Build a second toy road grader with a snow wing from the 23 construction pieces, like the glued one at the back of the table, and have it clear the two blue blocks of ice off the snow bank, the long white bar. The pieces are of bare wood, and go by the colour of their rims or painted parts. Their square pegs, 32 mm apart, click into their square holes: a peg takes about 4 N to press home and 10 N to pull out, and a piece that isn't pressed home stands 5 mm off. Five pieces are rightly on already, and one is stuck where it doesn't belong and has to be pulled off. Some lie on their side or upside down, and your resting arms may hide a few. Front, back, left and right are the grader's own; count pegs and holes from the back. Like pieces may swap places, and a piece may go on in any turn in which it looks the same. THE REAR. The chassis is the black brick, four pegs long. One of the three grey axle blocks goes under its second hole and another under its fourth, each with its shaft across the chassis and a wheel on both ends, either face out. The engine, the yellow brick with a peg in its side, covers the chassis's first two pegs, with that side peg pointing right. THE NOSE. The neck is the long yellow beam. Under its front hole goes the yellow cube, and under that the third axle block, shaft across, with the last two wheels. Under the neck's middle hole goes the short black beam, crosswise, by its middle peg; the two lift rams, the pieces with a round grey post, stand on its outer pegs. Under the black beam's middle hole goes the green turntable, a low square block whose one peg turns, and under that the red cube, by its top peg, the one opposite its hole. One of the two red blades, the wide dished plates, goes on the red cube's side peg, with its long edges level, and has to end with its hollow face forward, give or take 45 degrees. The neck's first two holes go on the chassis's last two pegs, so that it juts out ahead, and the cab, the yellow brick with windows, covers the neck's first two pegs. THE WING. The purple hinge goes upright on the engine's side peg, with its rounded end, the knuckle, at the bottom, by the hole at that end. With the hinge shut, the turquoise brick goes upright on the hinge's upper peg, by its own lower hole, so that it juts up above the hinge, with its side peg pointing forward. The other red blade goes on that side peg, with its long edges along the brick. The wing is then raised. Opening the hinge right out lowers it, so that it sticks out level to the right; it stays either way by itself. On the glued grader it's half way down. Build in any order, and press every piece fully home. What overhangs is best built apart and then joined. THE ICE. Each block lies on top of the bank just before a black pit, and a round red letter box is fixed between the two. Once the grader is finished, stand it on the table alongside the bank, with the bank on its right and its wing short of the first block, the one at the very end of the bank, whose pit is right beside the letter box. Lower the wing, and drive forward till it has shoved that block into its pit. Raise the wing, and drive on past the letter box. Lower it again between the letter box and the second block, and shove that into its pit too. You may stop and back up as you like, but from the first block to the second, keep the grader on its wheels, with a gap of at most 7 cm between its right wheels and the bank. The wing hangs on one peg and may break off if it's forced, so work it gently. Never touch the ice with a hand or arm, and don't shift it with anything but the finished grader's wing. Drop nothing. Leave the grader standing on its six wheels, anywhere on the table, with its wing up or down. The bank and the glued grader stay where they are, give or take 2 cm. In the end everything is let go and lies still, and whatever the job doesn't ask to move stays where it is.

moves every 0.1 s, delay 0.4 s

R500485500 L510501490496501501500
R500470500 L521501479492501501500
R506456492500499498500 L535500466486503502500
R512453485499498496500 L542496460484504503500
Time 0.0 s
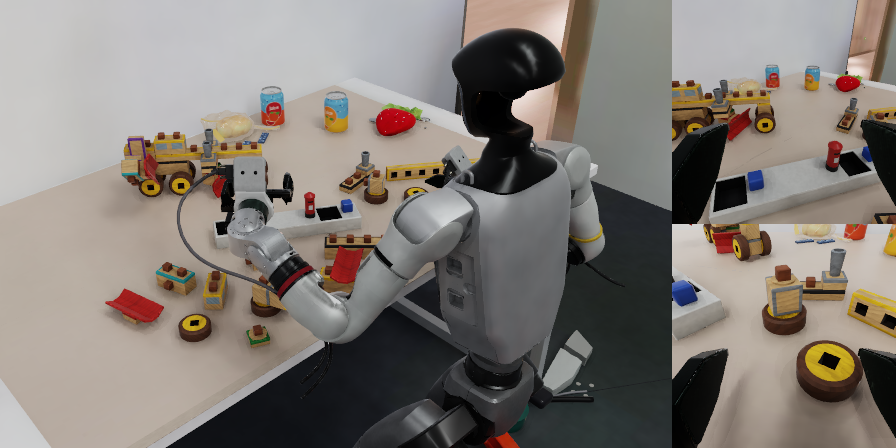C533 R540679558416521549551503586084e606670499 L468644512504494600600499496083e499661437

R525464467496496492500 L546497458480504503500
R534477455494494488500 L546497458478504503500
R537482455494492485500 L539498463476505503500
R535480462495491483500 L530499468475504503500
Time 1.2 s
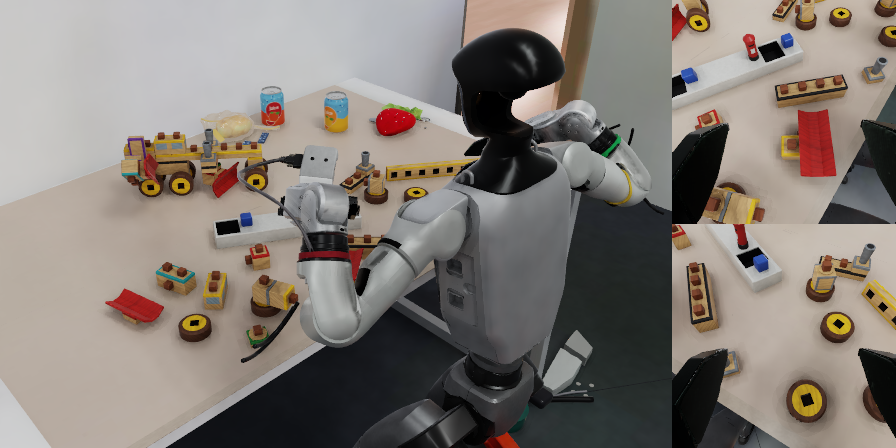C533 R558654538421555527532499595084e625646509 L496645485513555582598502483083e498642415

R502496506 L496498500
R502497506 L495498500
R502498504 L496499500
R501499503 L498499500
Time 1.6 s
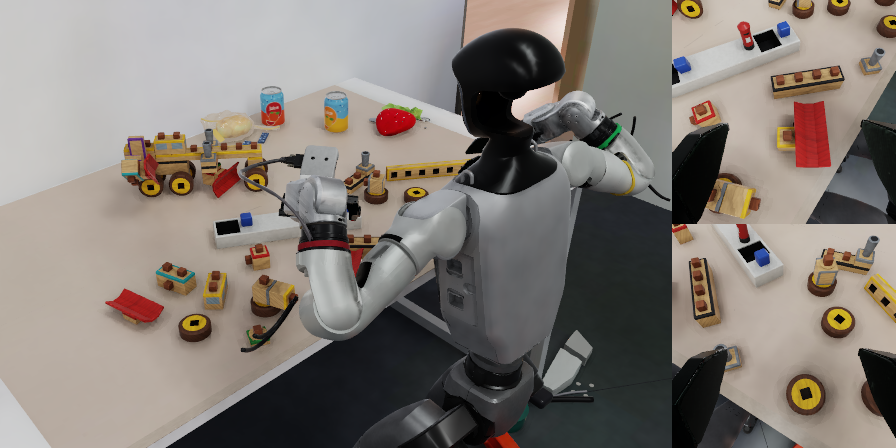C533 R558654539422558525531501595084e626642510 L497646484514558580598500482083e498638414

R501499502
hold
hold
hold
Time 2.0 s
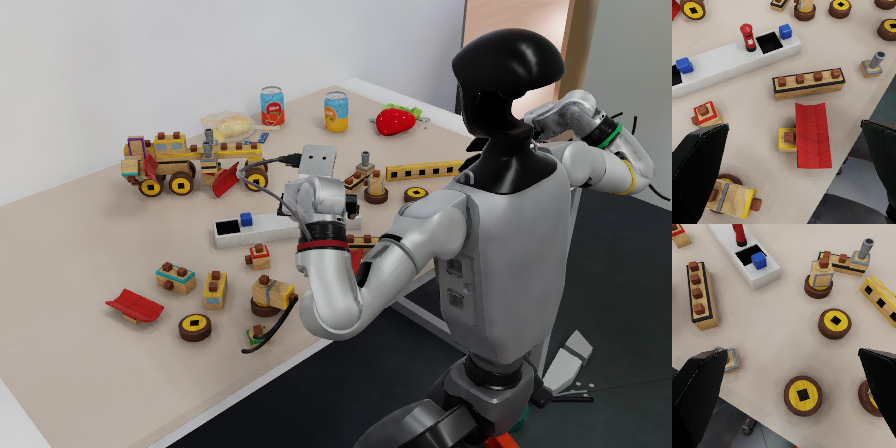C533 R559653540422557526532501595084e626642510 L496645484514558580599500483083e498638413

hold
R508501508502505499500 L488500495499494500500
R516501517504511497500 L476499491499488500500
R526502527506517495500 L461497484498480500500
R531502533508521494500 L451496479498475500500
R533502534509522494500e507495488 L447496473497472500500e508490490
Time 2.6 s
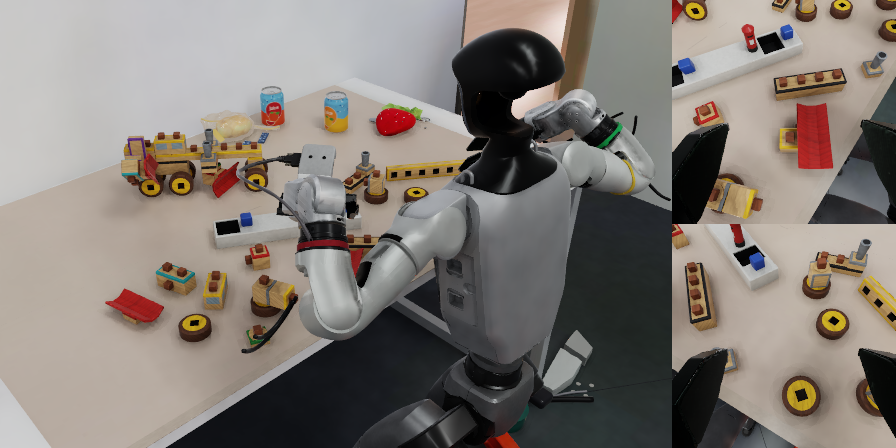C533 R559653540423557527533500594084e626642510 L495645484513558581599500484083e498637413

R531502532508521494500e507493489 L445496470497471501500e508487489
R525499528508517496500 L451494470498474501500
R520496525508514498500 L456491472499477502500
R517499518505511498500 L464494474498480502500
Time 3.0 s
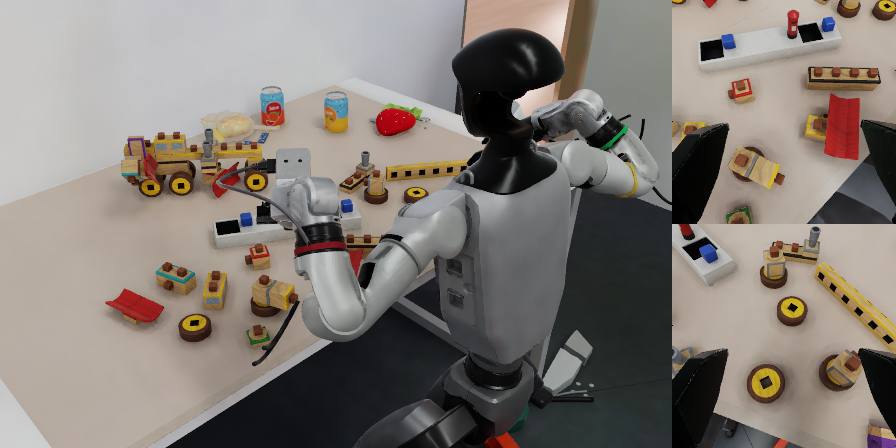C533 R567654549433559545550492586084e627642508 L483645478496560580600498507083e500637412

R513502513503509498500 L470496475498483501500
R507502507501505498500 L478497481498487501500e505491495
R503502503 L483498485498490501500e505489495
L491496494500495501500
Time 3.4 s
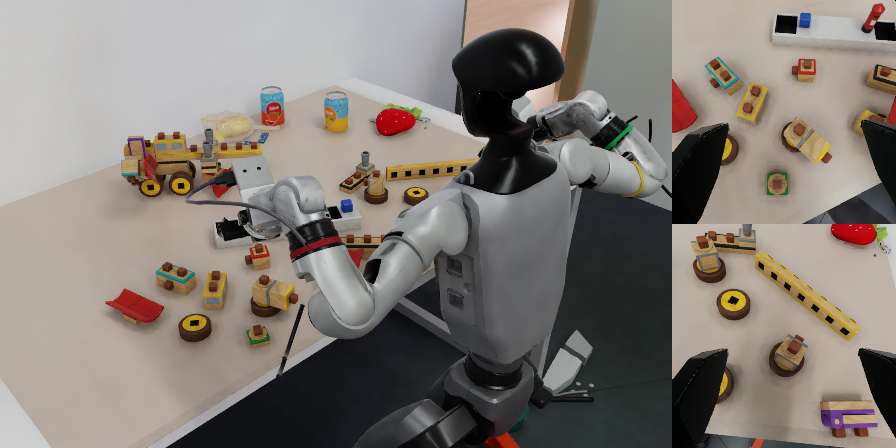C533 R576654559447558562566482573084e629641505 L467644469473563573593498536083e502633409

Re502497497 L497494500502499502500
Re502497497 L499496501
L500497501
hold
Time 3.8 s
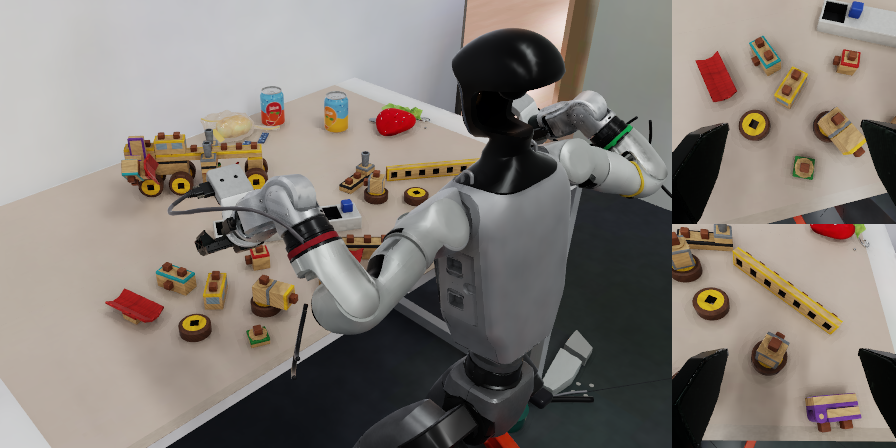C533 R579654561452557566569479569084e629640505 L460644461462566564586500551083e503630408

hold
hold
hold
hold
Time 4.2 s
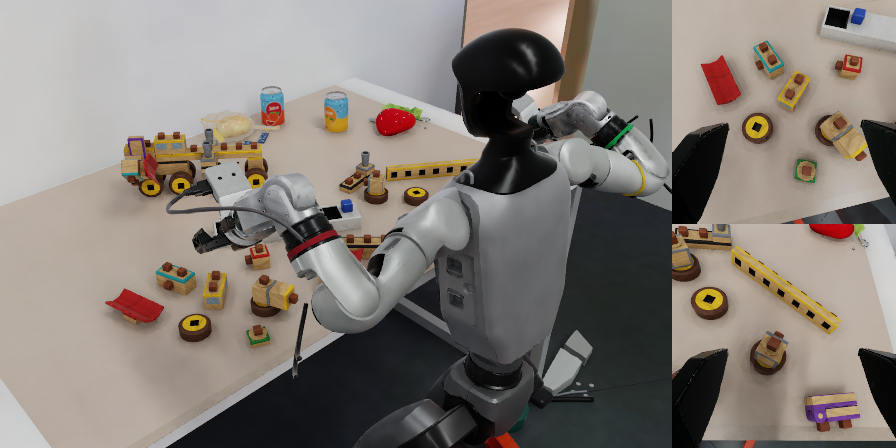C533 R579654561452557566570479569084e629640505 L459643461461565565586500551083e503629408

hold
hold
R497511489499500503483
R493523479498500506483
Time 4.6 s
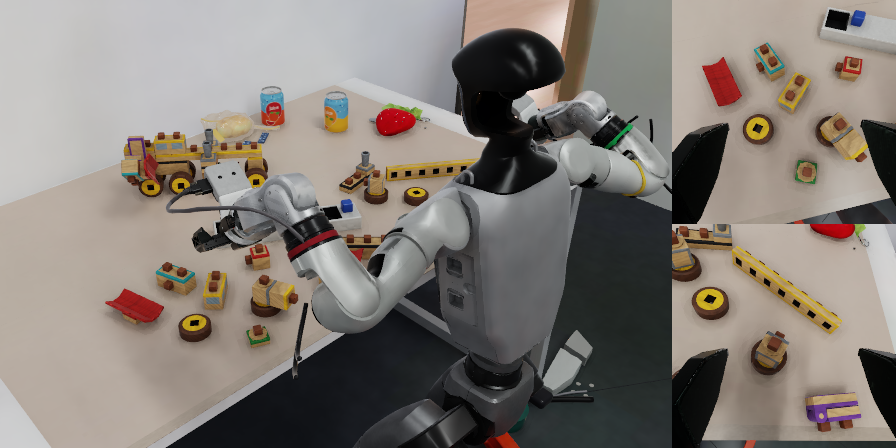C533 R579654561452557566570479569084e629640505 L459643462461565565586500551083e503629408

R487537465498500509490
R483543459499500509500
R481544456499499509500
R479540457499497509500
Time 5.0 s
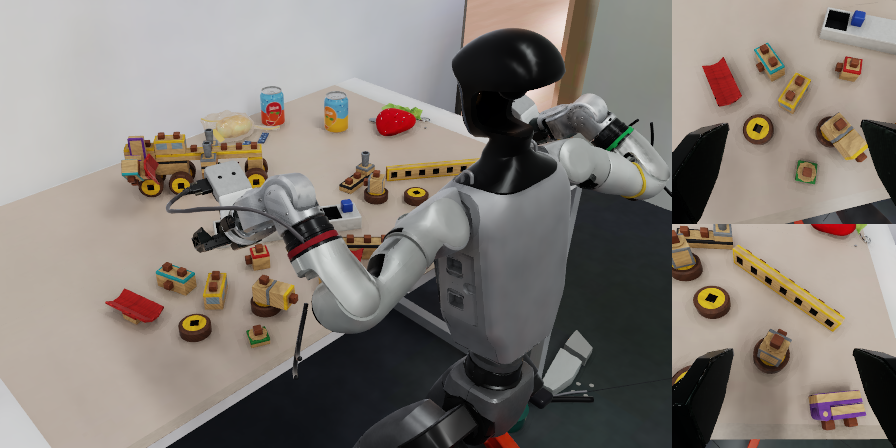C533 R578657559451557566571482568073e629642502 L459643462461565565586500552083e503630408

R479531464500497510500
R479525470501497511500e488507465
R483518485501497506500e490512485
R484513497501497503500
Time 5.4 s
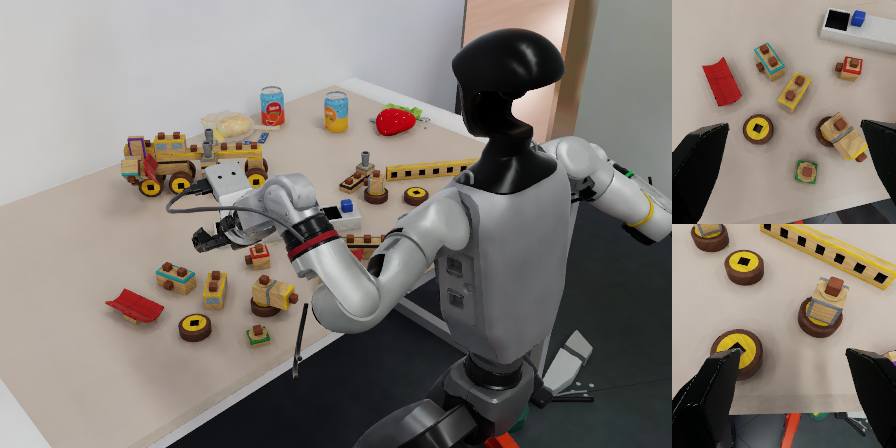C533 R576673545448556565575493566068e628650484 L459643461461565565586500552083e503630408

R488505501
R494503499
R497501497
R497500497
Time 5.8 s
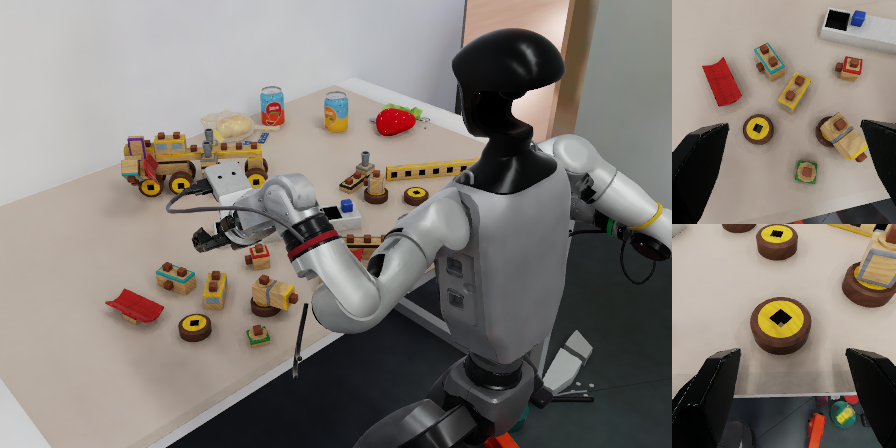C533 R570682538442550564574500567068e626650474 L459643462461565565586500552083e503630408

R497499497
R497499497
R497499497
R498499498
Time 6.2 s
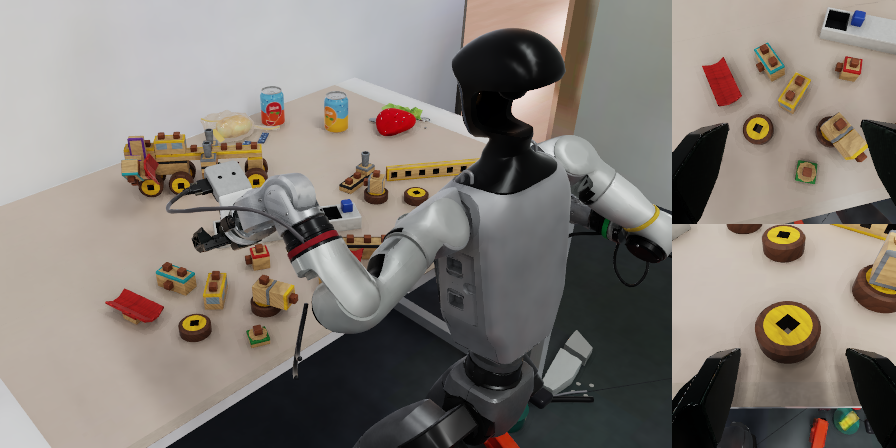C533 R569683539441549564574501568068e625652476 L459643462461565565586500551083e503630408

hold
hold
hold
R493505507
R487510514
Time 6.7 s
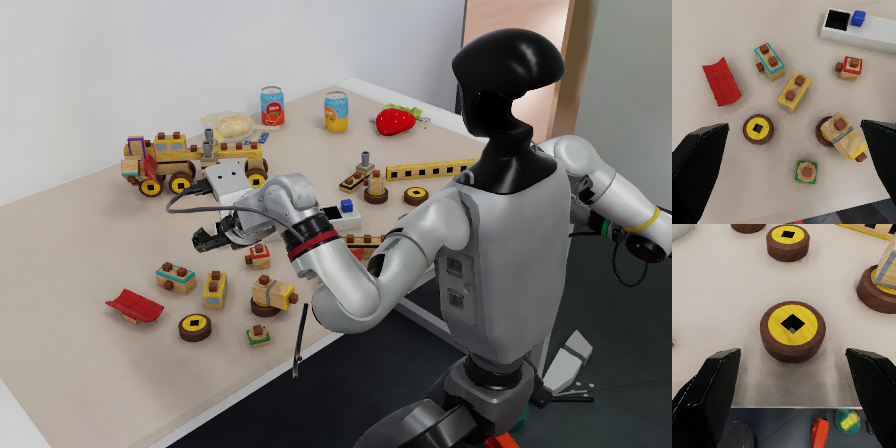C533 R568683538440550563573501568068e625652476 L459643461461565565586500551083e503630408

R487514516
R490516513498501498500
R493513510
R495511508
R499507505
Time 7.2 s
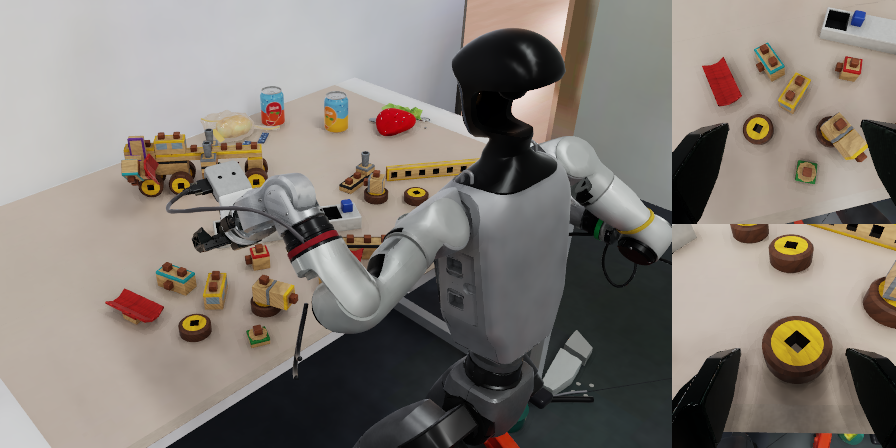C533 R564684541439547564573501569068e624655479 L459643461461565565586500551083e503630408

R500504503e502499507
R500502501
hold
hold
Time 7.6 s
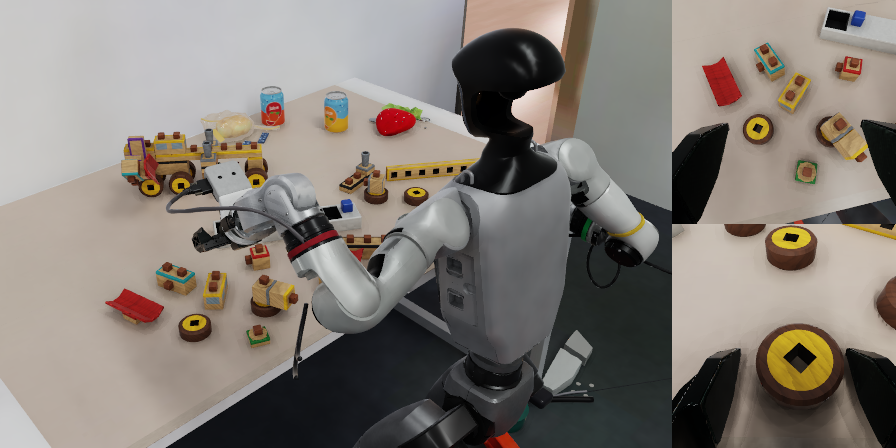C533 R561688544440549563573502568068e621659484 L459643462461565565586500551083e503630408

hold
hold
hold
hold
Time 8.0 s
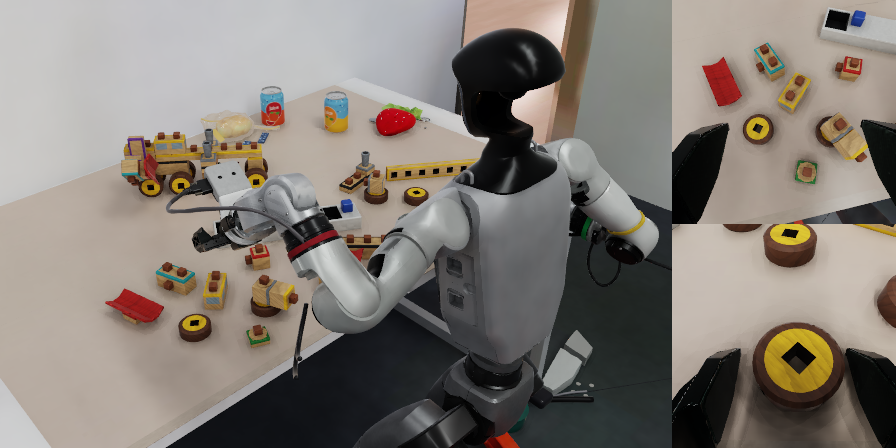C533 R561688544441550563573500568068e622659485 L459643462461565565586500551083e503630408

hold
R500500501500500499470
R500500501500500499470
R501500500500500499483
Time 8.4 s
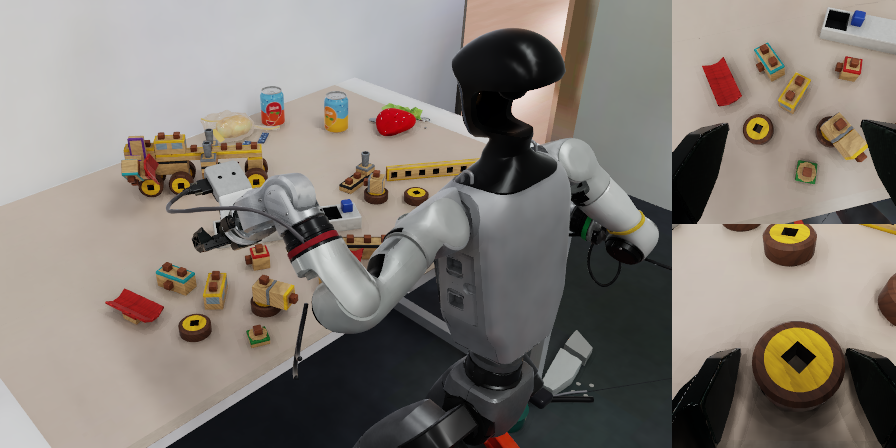C533 R562689544441550563573501568068e621659485 L459643462461565565586500551083e503630408

R501501499500500500487
R501500499500500500488
R501500500500500500488
hold
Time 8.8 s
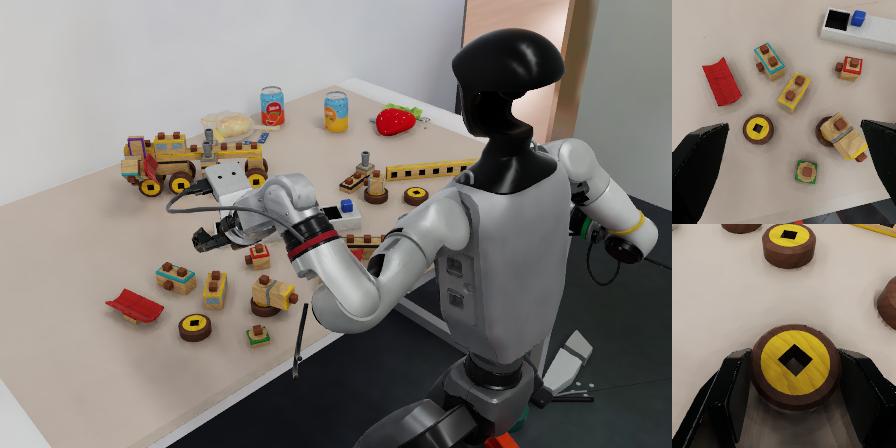C533 R561688545441550563573501568051e621659486 L459643462461565565586500551083e503630408

hold
hold
hold
R500489500
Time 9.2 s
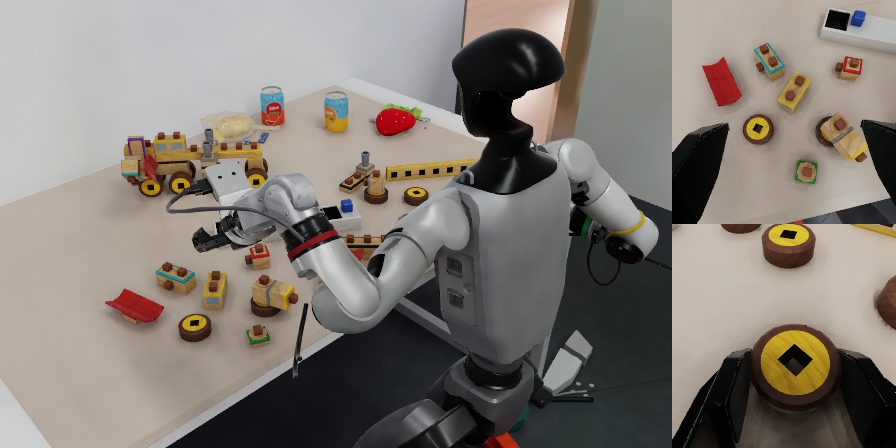C533 R561688545441550563573501568051e622659486 L459643462461565565586500551083e503630408

R500478500
R498461502500498501490
R498451505500497501490
R498447520500491501490
R499450533500485500490e510468554
R504468549499482500490e506465551
R506484558498481501490
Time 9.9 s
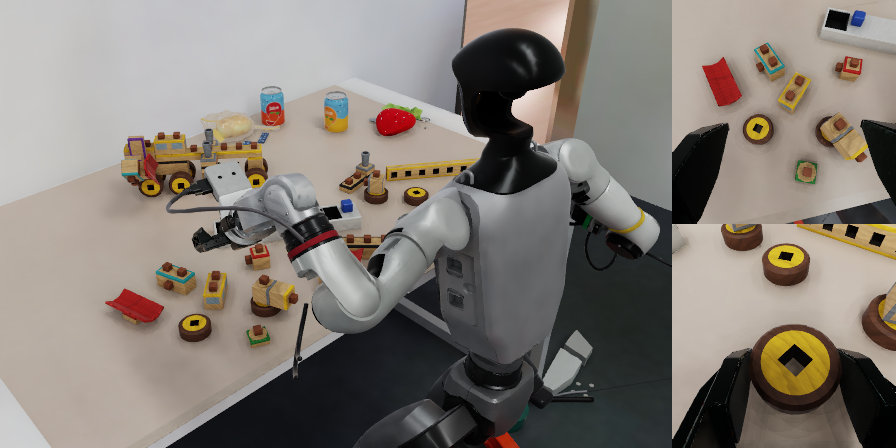C533 R562680546440550563573500569051e623657489 L459643462461565565586500551083e503630408

R507492558501484502490
R508498550501486500490
R506506531501492500490
R505511518501497500490
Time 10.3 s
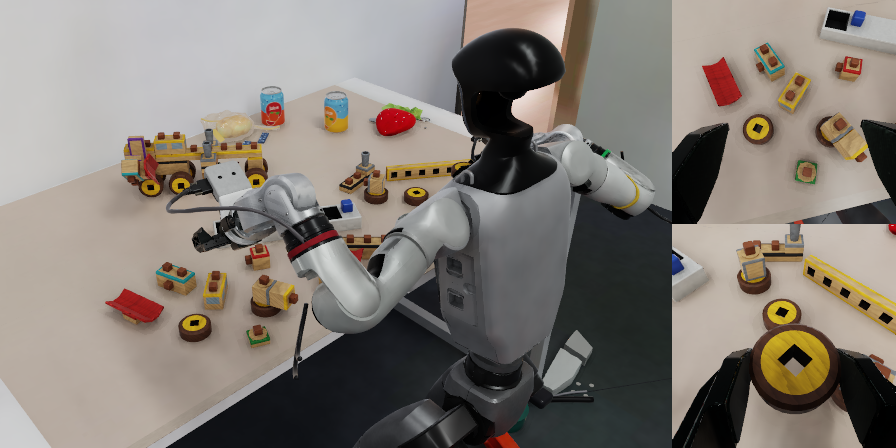C533 R561666557429551549557500582051e625648506 L459643462461565565586500551083e503630408

R503507507
R501499506
R500494505
R500493505
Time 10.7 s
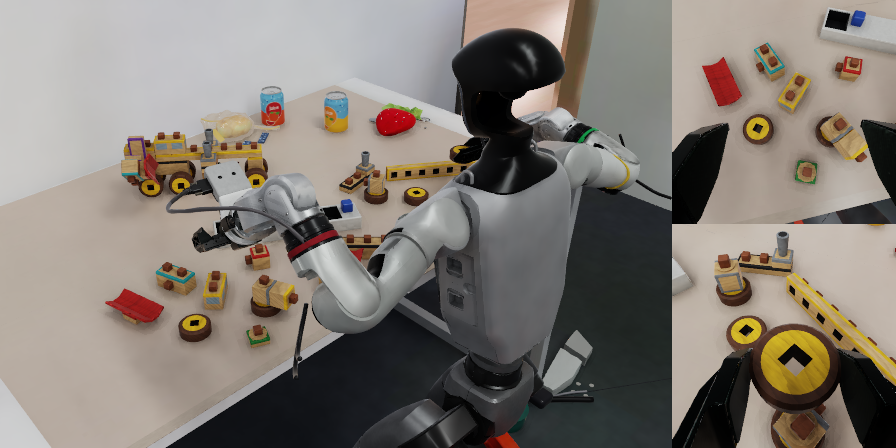C533 R562667571422551537543501590051e622643516 L459643462461565565586500551083e503630408

R500493505503501501490
R500493505503501501490
R500493505
R500494504
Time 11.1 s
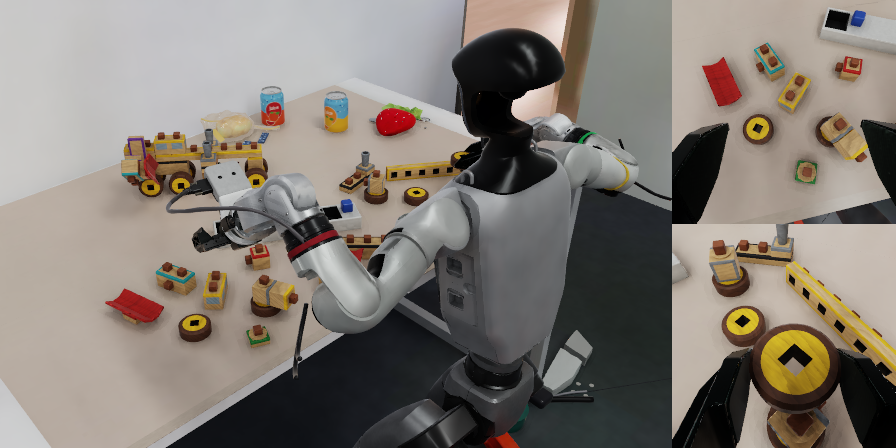C533 R563669571422552536543501590051e621644516 L459643462461565565586500551083e503630408

R500496502
R500498501
hold
hold
hold
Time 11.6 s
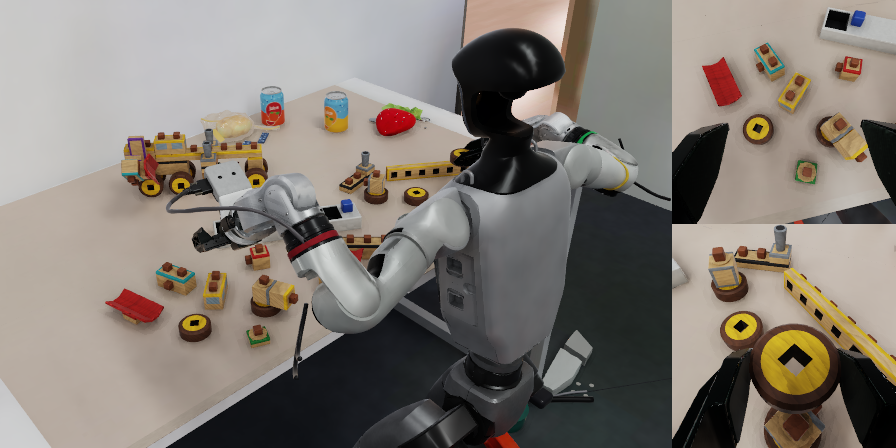C533 R562668572422550537543500590051e621644516 L459643462461565565586500551083e503630408

R509503495
R519505491499500501490
R520504491
R515500493
R507500496
R502503498
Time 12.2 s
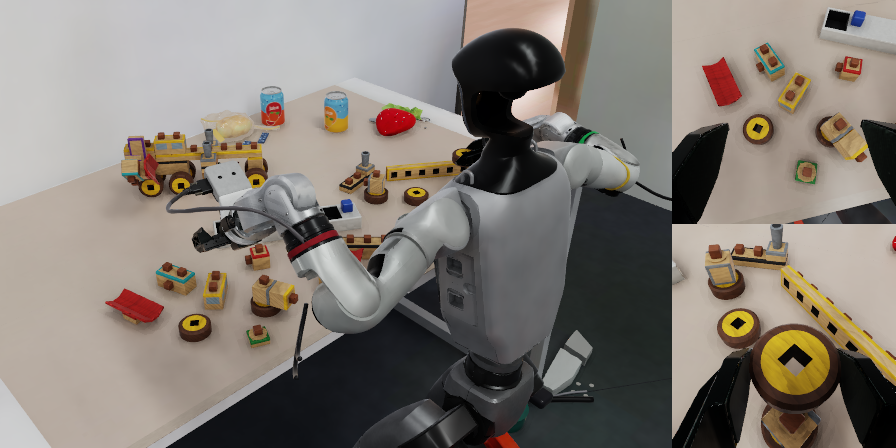C533 R565669571423551538544500590051e622644515 L459643462461565565586500551083e503630408

R500504499
R500505498
R501506498
R501505498
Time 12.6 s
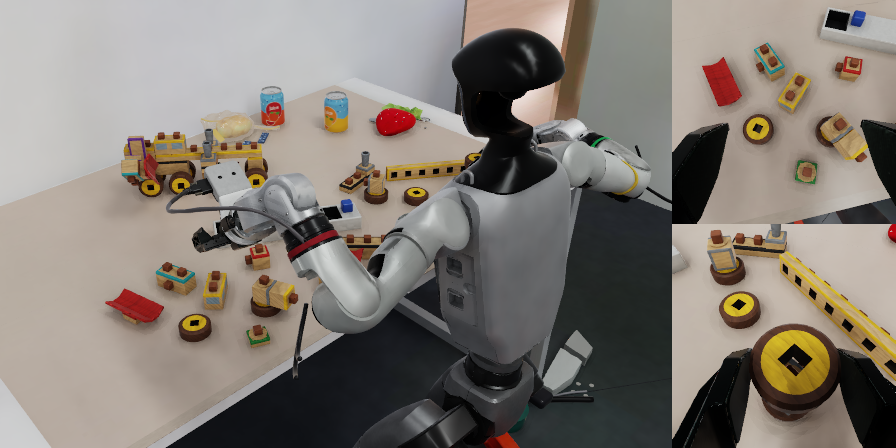C533 R570669569422550538544500590051e625644511 L459643462461565565586500551083e503630408

R501505498
R501504498
R501504498
R501503499
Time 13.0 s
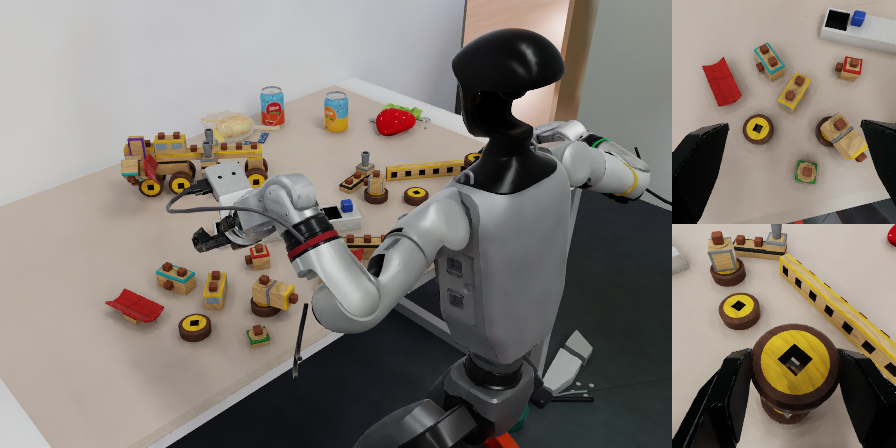C533 R570669570422549538544499590051e624645511 L459643462461565565586500551083e503630408

R500502499
hold
hold
hold
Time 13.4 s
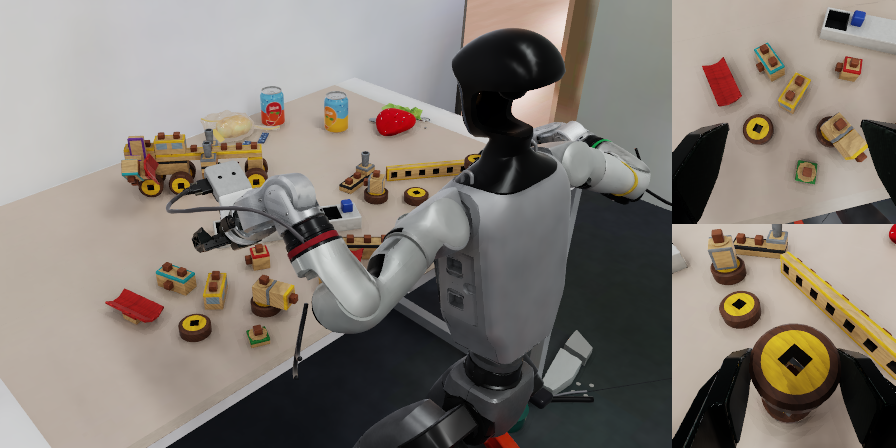C533 R570670569422549538544500590051e624645511 L459643462461565565586500551083e503630408

R500502499
R500503498
R500503498
hold
R499501500
hold
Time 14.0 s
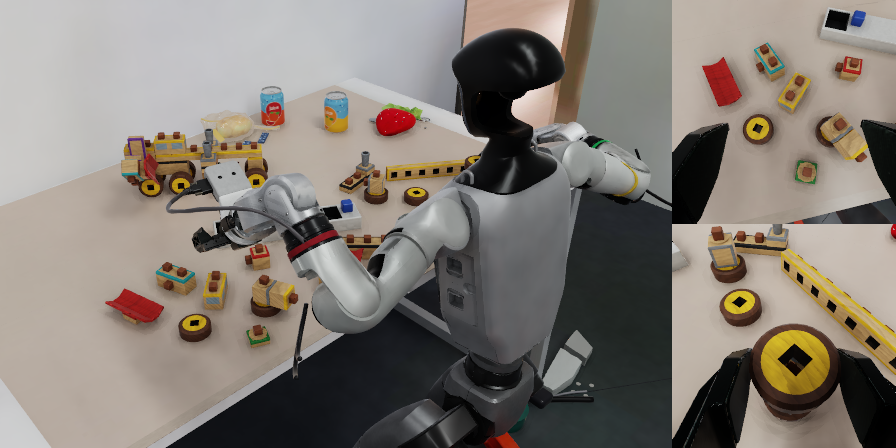C533 R570671569422549538544501590051e624645510 L459643462461565565586500551083e503630408

R500502500
R501503500
R501504500
R501504500
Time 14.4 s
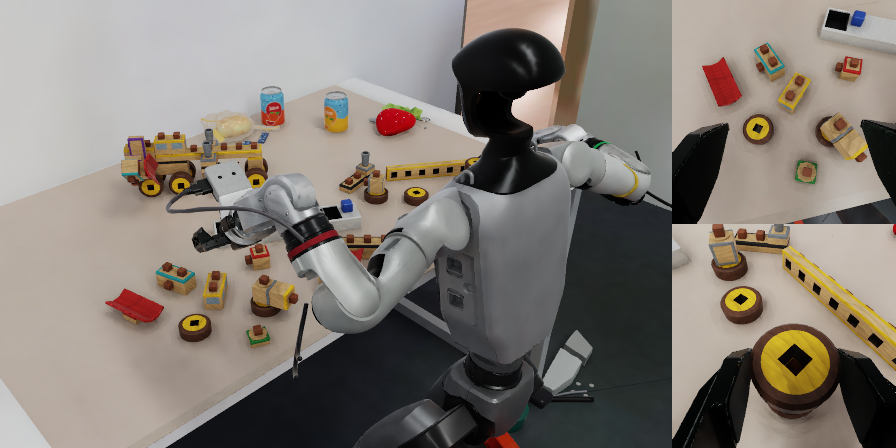C533 R570671569421549538543501590051e625645510 L459643462461565565586500551083e503630408

R501504500
hold
hold
hold
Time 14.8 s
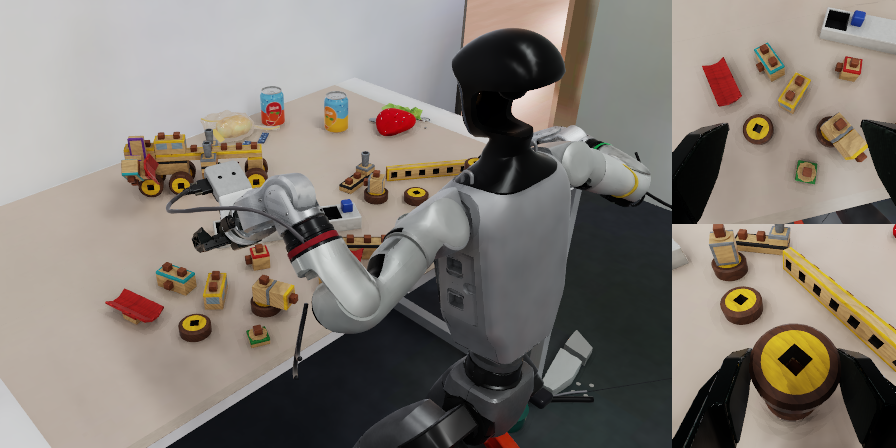C533 R570672568421549538543500590051e624646510 L459643462461565565586500551083e503630408

hold
R501505501499501499490
R503511500497501498490
R504515498496501497490
R506518497495502496490
R507517496495502496490
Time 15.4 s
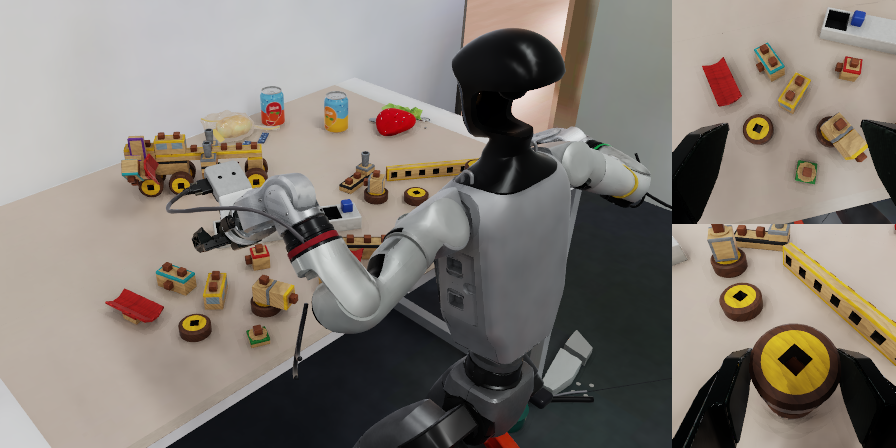C533 R570673568422549538543501590051e624646510 L459643462461565565586500551083e503630408

R507516496495502496490
R507515496495502497490
R506514496495502497490
R506514496495502497490
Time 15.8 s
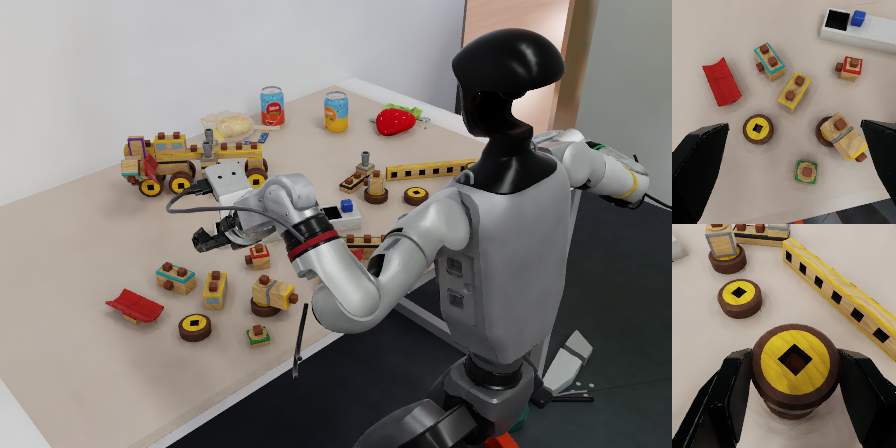C533 R570674569422550537543501590051e624646510 L459643462461565565586500551083e503630408

R506514496495502497490
R506514496495502496490
R506514496495502496490
R506514496495502496490
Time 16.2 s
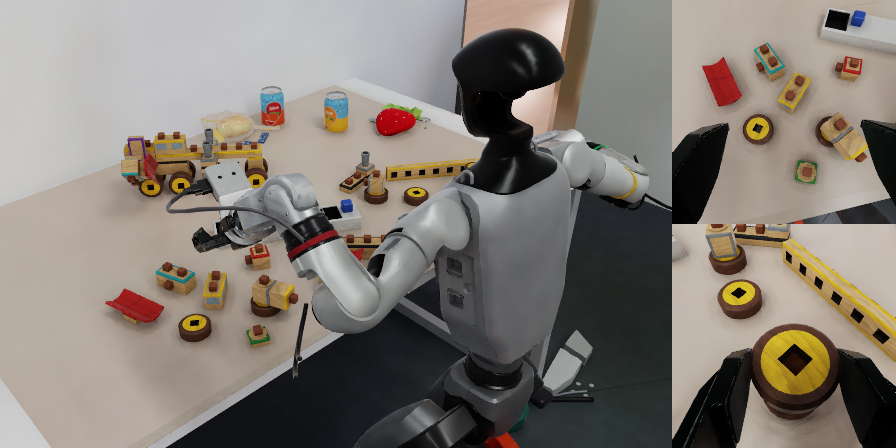C533 R570674569421549537543501590051e624647510 L459643462461565565586500551083e503630408

R507514496495502496490
R507514496495502496490
R507514496495502496490
R507514496495502496490
R507514496495502496490
R507514496495502496490
R503506499498501498533
R499497502501500501533
R496492503503499502523
R497491503503499502505
R499496501
R500496501
R500497501
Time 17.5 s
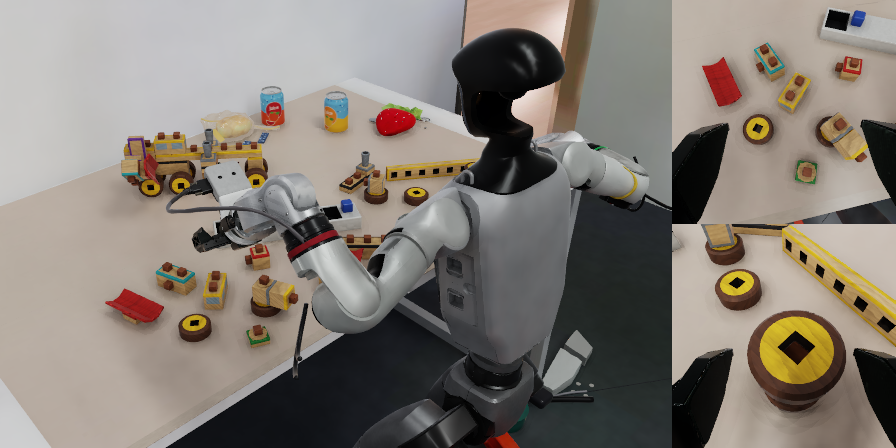C533 R570676568422551537544502590080e624647510 L459643462461565565586500551083e503630408

R500497501
R500498500
hold
hold
hold
